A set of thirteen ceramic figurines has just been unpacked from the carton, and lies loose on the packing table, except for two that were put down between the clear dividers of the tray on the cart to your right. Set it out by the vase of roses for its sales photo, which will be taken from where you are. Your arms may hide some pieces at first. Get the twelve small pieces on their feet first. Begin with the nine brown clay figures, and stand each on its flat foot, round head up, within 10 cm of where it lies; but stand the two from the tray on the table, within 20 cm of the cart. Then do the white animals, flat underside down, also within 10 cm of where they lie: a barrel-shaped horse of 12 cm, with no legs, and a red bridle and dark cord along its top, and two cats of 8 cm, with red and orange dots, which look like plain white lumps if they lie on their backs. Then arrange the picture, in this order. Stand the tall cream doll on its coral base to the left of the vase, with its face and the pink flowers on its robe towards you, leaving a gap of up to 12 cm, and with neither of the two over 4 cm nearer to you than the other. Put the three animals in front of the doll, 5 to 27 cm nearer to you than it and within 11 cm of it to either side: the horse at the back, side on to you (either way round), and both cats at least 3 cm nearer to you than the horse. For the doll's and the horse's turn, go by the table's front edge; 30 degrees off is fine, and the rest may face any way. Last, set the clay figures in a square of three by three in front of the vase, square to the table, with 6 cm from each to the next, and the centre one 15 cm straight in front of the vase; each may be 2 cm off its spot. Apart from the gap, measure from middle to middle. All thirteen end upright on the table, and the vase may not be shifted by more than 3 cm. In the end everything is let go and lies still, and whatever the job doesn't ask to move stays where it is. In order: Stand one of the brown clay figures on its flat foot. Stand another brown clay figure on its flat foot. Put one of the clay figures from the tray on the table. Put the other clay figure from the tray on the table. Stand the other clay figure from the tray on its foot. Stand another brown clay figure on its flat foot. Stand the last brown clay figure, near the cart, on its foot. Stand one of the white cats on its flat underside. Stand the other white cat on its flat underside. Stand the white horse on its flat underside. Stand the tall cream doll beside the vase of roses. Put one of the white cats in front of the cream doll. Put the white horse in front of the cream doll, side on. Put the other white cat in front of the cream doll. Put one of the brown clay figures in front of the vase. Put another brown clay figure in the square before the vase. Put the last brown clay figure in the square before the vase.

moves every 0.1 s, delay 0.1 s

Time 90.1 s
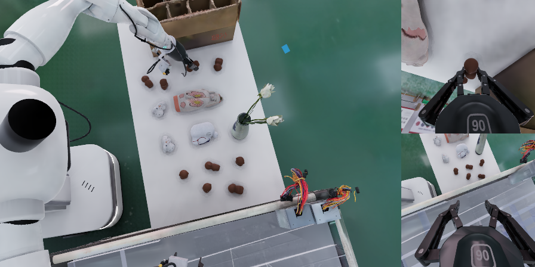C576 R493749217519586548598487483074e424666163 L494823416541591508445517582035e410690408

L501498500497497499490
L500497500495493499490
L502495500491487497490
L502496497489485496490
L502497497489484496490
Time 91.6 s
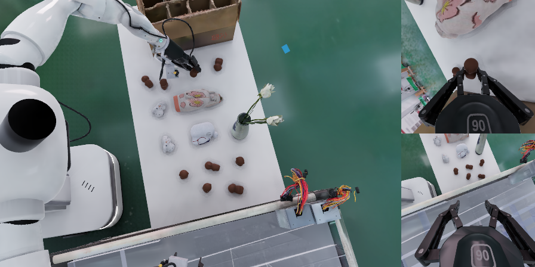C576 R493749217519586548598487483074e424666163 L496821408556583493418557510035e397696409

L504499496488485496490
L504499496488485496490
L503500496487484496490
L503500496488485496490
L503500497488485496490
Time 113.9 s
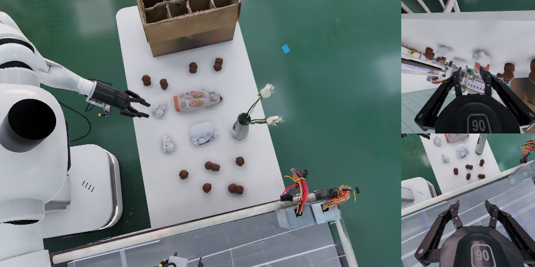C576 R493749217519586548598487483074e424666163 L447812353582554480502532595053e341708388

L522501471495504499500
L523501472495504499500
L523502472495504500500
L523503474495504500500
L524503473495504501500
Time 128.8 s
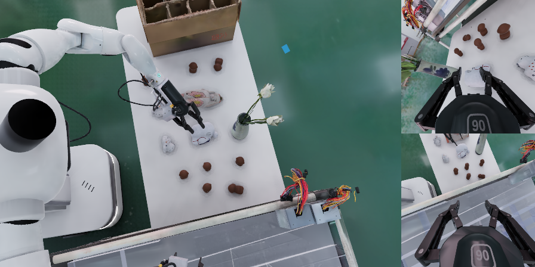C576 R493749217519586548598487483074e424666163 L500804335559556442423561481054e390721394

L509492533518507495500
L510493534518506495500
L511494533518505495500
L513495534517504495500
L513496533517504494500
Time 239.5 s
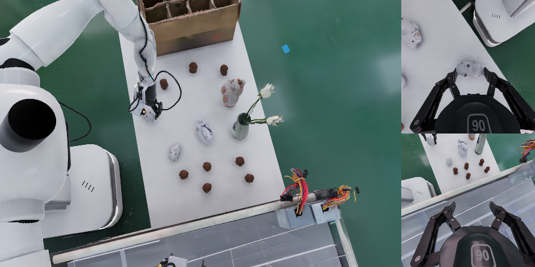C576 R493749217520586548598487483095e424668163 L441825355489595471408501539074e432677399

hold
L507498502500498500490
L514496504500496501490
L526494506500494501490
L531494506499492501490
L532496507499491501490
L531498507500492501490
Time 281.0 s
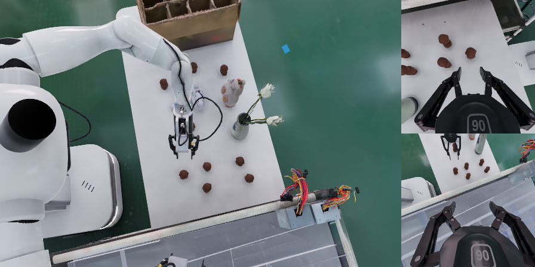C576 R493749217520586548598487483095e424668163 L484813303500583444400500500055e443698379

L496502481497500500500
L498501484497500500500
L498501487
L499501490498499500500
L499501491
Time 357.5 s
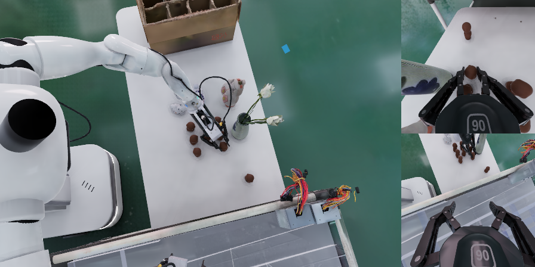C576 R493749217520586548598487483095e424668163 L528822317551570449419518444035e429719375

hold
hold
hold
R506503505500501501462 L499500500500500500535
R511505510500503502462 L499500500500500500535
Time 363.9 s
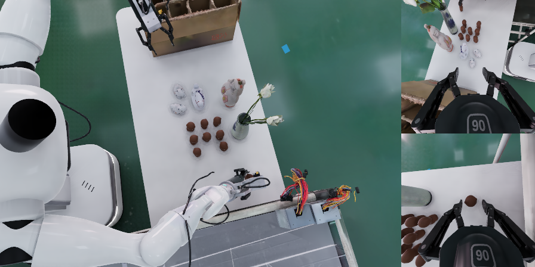C576 R554820283545586525523516404058e471702227 L466761400534584457412511453069e391669416

R503507503
R502507504
R501507504
R501504503
R500501502
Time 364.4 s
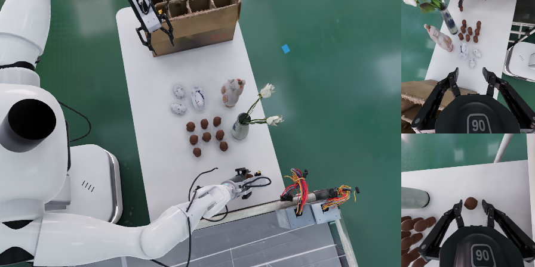C576 R556823284545586525523516404058e470704231 L466761400534584457412511453069e391669416

hold
hold
R500500501501500500460
R500500501501500500460
R500500499500501500460
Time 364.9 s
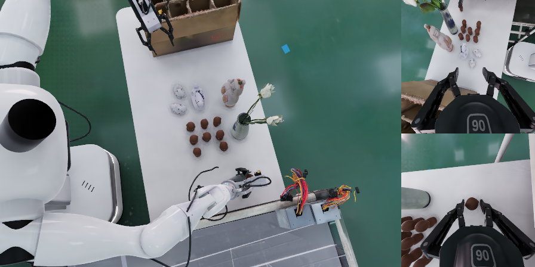C576 R555823285545586526523517404038e470705231 L466761400534584457412511453069e391669416

R500500498500500500463
R499501499500499500463
R500500499501501501463
R500497499
R500493500
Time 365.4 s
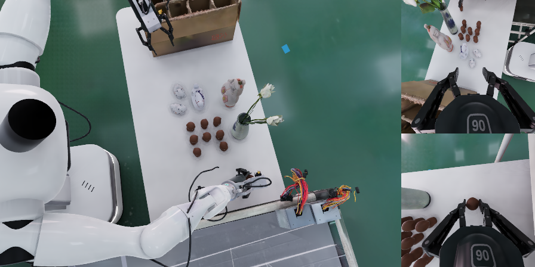C576 R555823284544586526521518404038e470704230 L466761400534584457412511453069e391669416

R501486501
R502481500
R502487499
R502495498
hold
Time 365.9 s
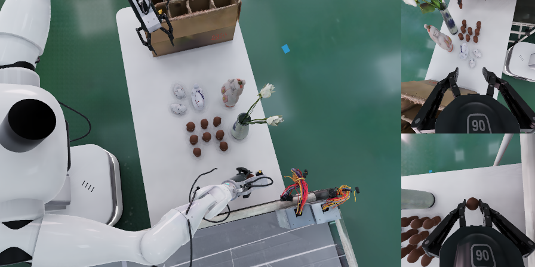C576 R555817284544586526522517404038e471701227 L466761400534584457412511453069e391669416

hold
hold
R494496504500496500490
R488493507499493500490
R480492510499491501490
R475491512500489501490
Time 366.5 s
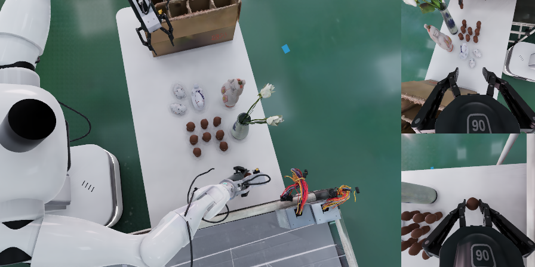C576 R550815288541586529530517406038e471699224 L466761400534584457412511453069e391669416

R472493514500488501490
R472495513500489501490
R472496515500490501490
R472497515500490501490
R473498516500489501490
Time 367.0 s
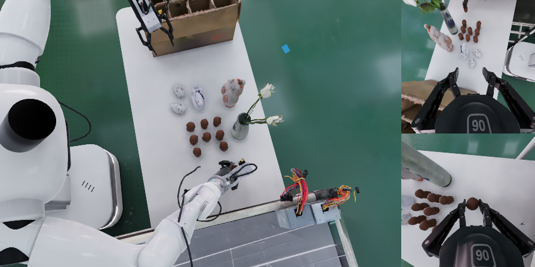C576 R535813296533587536548518414038e471697219 L466761400534584457412511453069e391669416

R473499516501490501490
R472500518501490501490e497506497
R472502519500490500490
R473504521500490500490
R474504524500489499490
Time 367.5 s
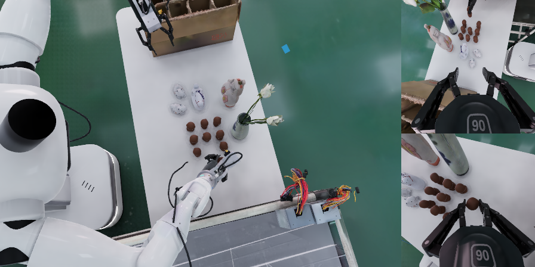C576 R521814304526587542563518424038e470699218 L466761400534584457412511453069e391669416

R478506525501491499490
R482507524501492498490
R487506519501493498490
R491508514501495499490
R495510510500497499490
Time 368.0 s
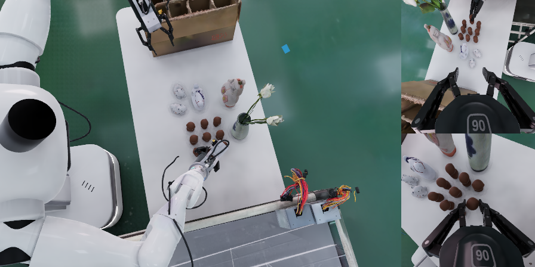C576 R514817314522586546573517433038e470702221 L466761400534584457412511453069e391669416

R496511507
R497507508e496511505
R499506506501498500490e495510503
R499506504
R499506502
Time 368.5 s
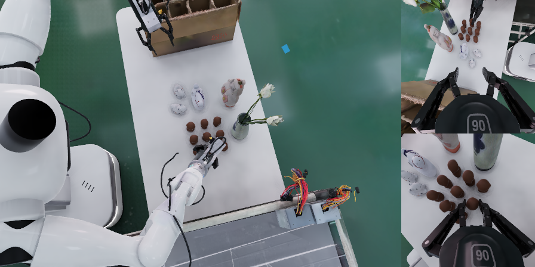C576 R512821315521586546575516435038e468706224 L466761400534584457412511453069e391669416

R499505504
R500505503
R500503503
R498502501
R498502500
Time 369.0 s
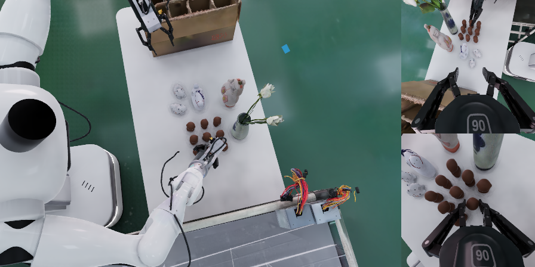C576 R513823317522586547575516436038e468707225 L466761400534584457412511453069e391669416

R498502499
R498502499
R498502499
R498502499
R498502499
R498502499500500500514
R498502499500500500511
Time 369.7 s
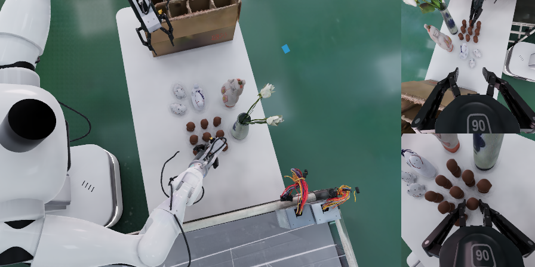C576 R513823317522586547575517436039e468707225 L466761400534584457412511453069e391669416

R498502499499500500509
hold
R501498502
hold
hold
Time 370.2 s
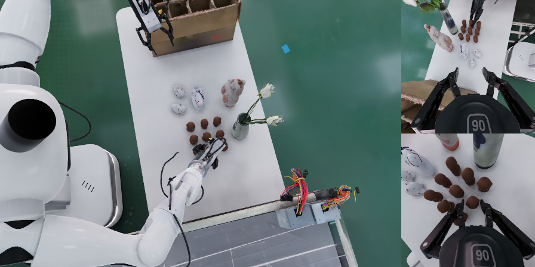C576 R512823316522586546575516435048e468706223 L466761400534584457412511453069e391669416

R498489495
R495479489
R501467478502499501500
R507459470505498502500
R516454467508500503500
R518455468509500504500
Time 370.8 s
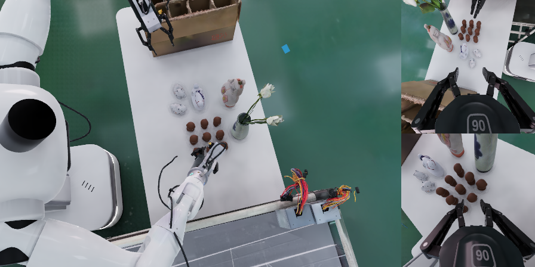C576 R512806308517583553578522441048e468699211 L466761400534584457412511453069e391669416

R519456468509500504500
R519455469510500503500
R516460472510500502500
R514466474510501501500
R506482485506501501500
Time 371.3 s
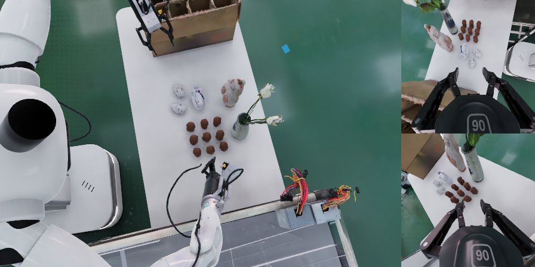C576 R521784295513573567580532449048e464694198 L466761400534584457412511453069e391669416

R501496493
R498501500
hold
hold
hold
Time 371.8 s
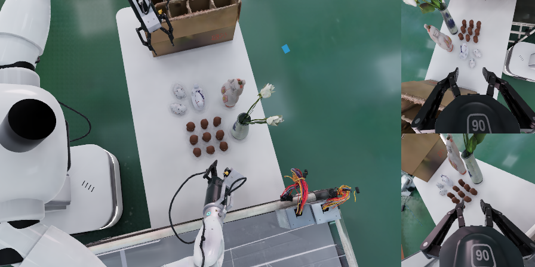C576 R521783293513572568579534449048e463694196 L466761400534584457412511453069e391669416

hold
hold
hold
hold
hold
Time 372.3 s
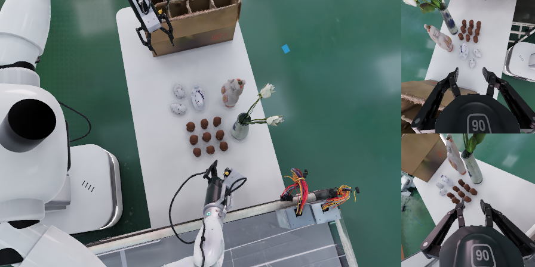C576 R521783293513572568579534449048e463694196 L466761400534584457412511453069e391669416

hold
hold
hold
hold
hold
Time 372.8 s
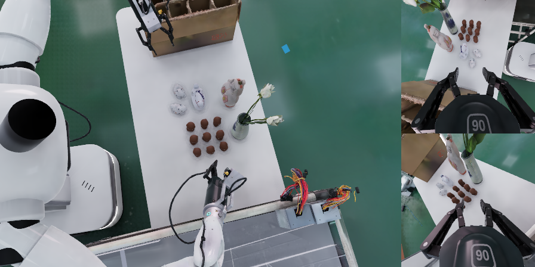C576 R521783293513572568579534449048e463694196 L466761400534584457412511453069e391669416

done
